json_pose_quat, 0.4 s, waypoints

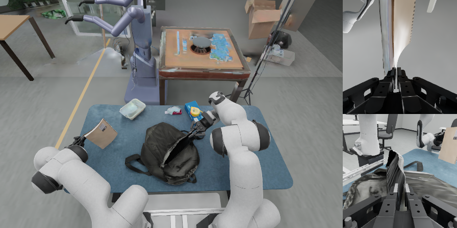R 493 -62 181, -52 78 -35, 81 58 11, 9. L 424 593 216, 43 -65 63, 85 52 -5, 3. Camera -98 78 1133, 62 -1 -78, 2 -100 3
{"right": {"position": [0.493, -0.062, 0.181], "rotation": [0.488, -0.346, -0.744, -0.298], "gripper": 0.009}, "left": {"position": [0.424, 0.593, 0.216], "rotation": [0.782, 0.192, 0.385, -0.452], "gripper": 0.003}}

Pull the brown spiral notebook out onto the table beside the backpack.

{"right": {"rotation": [0.487, -0.346, -0.744, -0.298], "gripper": 0.000}, "left": {"position": [0.444, 0.608, 0.200], "rotation": [0.787, 0.229, 0.389, -0.422], "gripper": 0.000}}
